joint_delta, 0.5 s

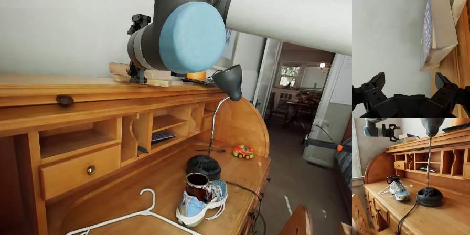R joints -162 -48 38 10 132 -90, 823 233 503, 91 -41 0, 0 0 -100, 85. Camera 446 536 465, 56 -79 -25, -80 -59 11

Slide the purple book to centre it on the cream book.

R493559392548504499499
